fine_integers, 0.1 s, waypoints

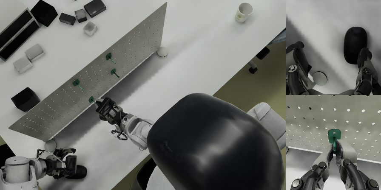R 479 35 175, 95 22 -20, 22 -97 -5, 3. L 384 271 97, -22 -53 -82, -70 67 -24, 91. Camera 140 91 1248, 21 -20 -96, -68 -73 0
47940,3523,17506,-22960,-2007,-18598,336,38448,27089,9673,9547,-24738,6028,9058

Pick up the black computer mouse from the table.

48610,4538,17106,-23416,-1327,-19127,0,38002,29549,9173,9857,-24533,4844,9242
